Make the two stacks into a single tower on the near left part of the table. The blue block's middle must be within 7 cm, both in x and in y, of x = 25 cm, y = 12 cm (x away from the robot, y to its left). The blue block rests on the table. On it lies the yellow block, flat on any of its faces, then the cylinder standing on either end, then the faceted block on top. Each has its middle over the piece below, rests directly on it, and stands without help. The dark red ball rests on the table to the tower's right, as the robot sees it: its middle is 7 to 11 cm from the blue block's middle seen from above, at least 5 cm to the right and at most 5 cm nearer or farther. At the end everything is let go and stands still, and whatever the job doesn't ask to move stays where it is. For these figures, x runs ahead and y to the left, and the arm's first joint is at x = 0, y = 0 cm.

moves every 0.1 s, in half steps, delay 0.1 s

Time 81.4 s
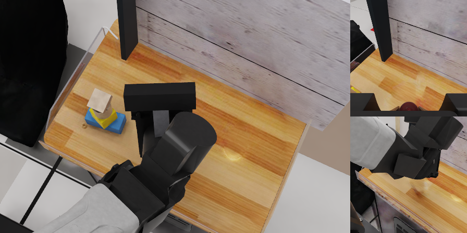C570 R499682314498551586600497504028

R469554483491492510490
R473554484491492510490
R471556481491494510490
R472556479491494510490
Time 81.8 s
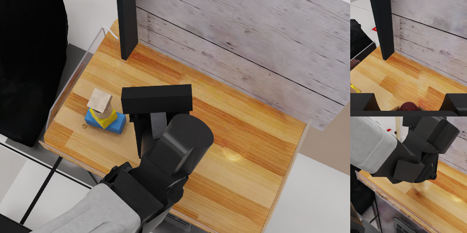C570 R498685314497552586600497505028

R471554481491494510490
R473554484491494510490
R471550481491494510490
R470544479491494510490
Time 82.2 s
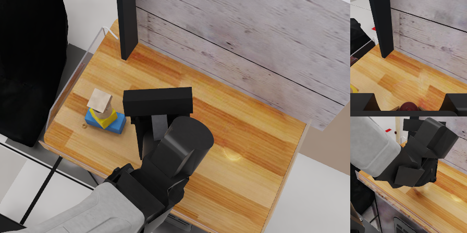C570 R499687315497551586600497505028

R470540479491494510490
R471536481492494508490
R471536481492494508490
R471536481492494508490
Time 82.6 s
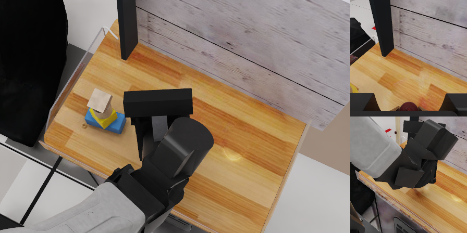C570 R498688314496552585600498506028

R477530484494496509490
R485516493497496505490
R492504498
hold
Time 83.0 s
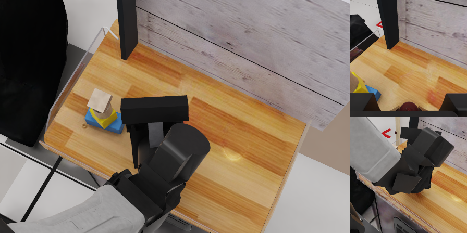C570 R495692312492554584600502508028

hold
hold
hold
R500500498500500500540
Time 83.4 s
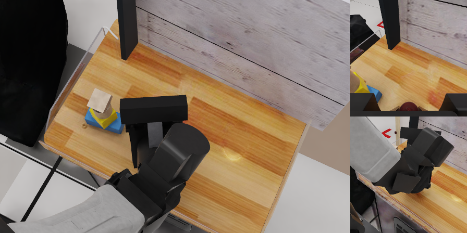C570 R495692312492554584600502508028

R500500498500502500540
R500500498500500500539
R500502498500502500517
hold
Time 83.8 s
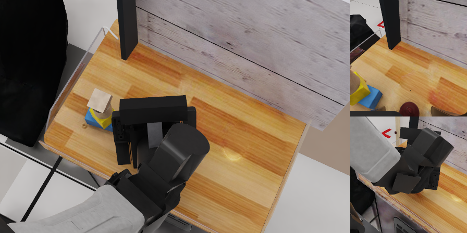C570 R495692312492554584600502508075

hold
R504498501
R503496503
R503496503
R519456515513502489500
R535414526523500479500
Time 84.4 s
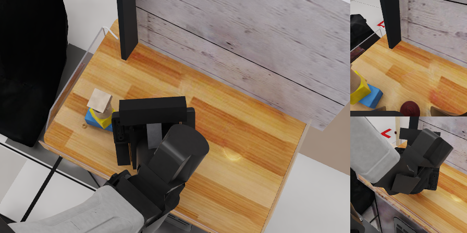C570 R495692312492554584600502508073

R534382522521500480500
R529364515513500487500
R524350514510500490500
R518348512508500492500
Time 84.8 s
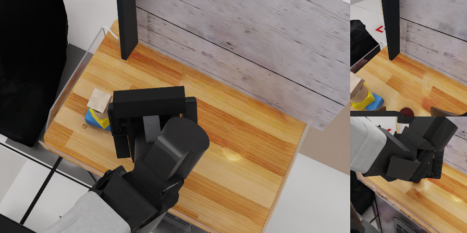C570 R496675313495551586600497508073

R509362506503498497500
R503376503500498500500
R503408503500498500500
R503436503502500498500
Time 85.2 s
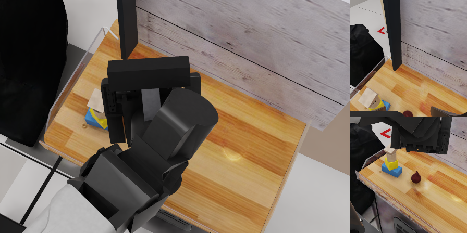C570 R496658312493553584600500508073

R498460498500500502500
R497468495498500502500
R502466502
R506466508505500495500
